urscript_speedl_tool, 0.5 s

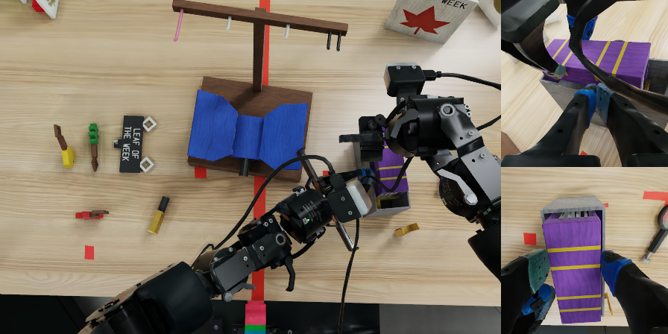R 207 715 193, 1 99 15, 100 -2 2, 41. L 177 724 148, 81 26 53, 48 25 -84, 0. Camera 822, 0 98 22, 100 0 0

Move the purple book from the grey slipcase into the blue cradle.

speedl(in_tool([0.004, 0.000, -0.054, 0.00, 0.00, 0.00]), a=5) # right
rq_move(255) # right
speedl(in_tool([0.003, 0.001, 0.000, 0.00, 0.00, 0.00]), a=5) # left
rq_move(255) # left
